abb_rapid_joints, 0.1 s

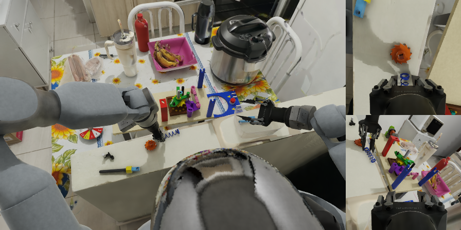R joints -114 30 82 124 24 -10 -52, 401 -315 298, 66 53 -53, 75 -43 51, 52. L joints 123 74 -68 -105 78 -31 -14, 421 -10 171, 4 -24 -97, 99 17 0, 33. Camera 4 48 1019, 51 -13 -85, -25 -97 0
T_ROB_R: MoveAbsJ [-113.7,30.1,81.6,123.9,24.2,-10.4,-52.0], vmax, fine, tool0;
T_ROB_R: g_MoveTo 51.6;
T_ROB_L: MoveAbsJ [123.5,73.7,-68.1,-104.5,78.4,-31.3,-14.5], vmax, fine, tool0;
T_ROB_L: g_MoveTo 32.6;

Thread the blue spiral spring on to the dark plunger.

T_ROB_R: g_MoveTo 52.1;
T_ROB_L: MoveAbsJ [123.0,74.5,-66.8,-104.5,77.9,-30.0,-14.7], vmax, fine, tool0;
T_ROB_L: g_MoveTo 0.0;
